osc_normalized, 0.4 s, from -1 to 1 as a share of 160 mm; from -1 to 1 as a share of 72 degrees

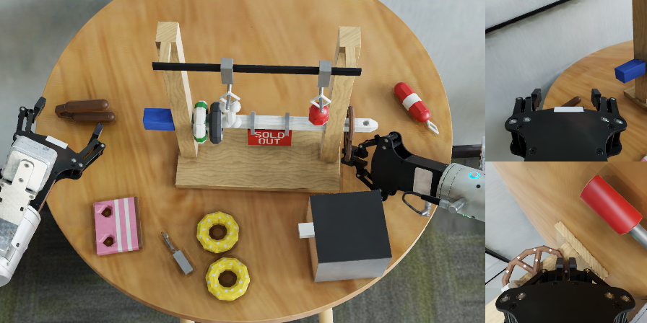R 579 -116 39, 49 77 -40, -64 1 -77, 6. L 586 251 114, 95 -24 -20, -29 -89 -34, 70. Camera 150 3 877, 45 3 -89, 2 -100 -2

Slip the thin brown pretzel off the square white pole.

[0.000, -0.146, 0.038, 0.000, 0.000, 0.000, 1.00, 0.000, 0.000, 0.000, 0.000, 0.000, 0.000, -1.00]
